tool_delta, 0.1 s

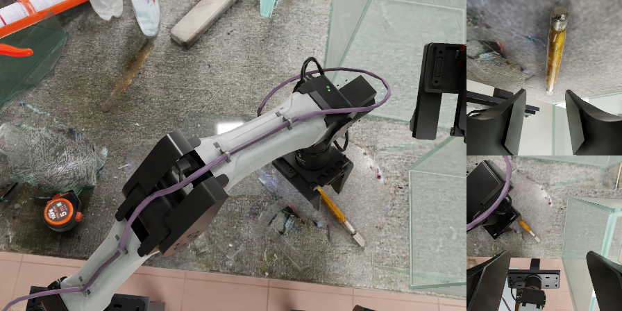R 269 481 205, 4 87 49, 100 -1 -7, 87. L 165 756 180, 13 97 -23, 79 4 61, 46. Camera 804, 0 95 32, 100 0 0

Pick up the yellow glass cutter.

L502509532497500501499
